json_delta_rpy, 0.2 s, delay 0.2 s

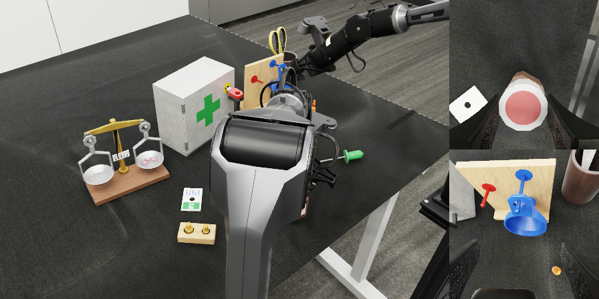R 455 -301 154, 64 8 -76, -5 -99 -14, 91. L 205 -17 114, 5 -28 -96, -98 -20 1, 46. Camera -143 470 685, 59 -50 -64, -65 -76 -1

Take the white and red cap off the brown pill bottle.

{"right": {"position": {"x": 4.2, "y": 0.8, "z": -5.7}, "rotation": {"roll": 0.6, "pitch": 0.5, "yaw": -0.7}}, "left": {"position": {"x": 0.1, "y": 0.8, "z": -0.5}, "rotation": {"roll": 0.2, "pitch": -0.1, "yaw": -0.1}, "grip": 0.32}}
